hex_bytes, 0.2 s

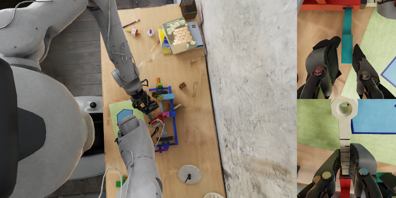R -32 927 22, 11 99 4, -53 2 85, 11. L -16 917 118, 33 79 -51, -83 -1 -56, 15. Camera 949, 0 98 19, 100 0 0

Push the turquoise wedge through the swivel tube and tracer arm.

800800800800800800FFF83180A82C800800800FFF
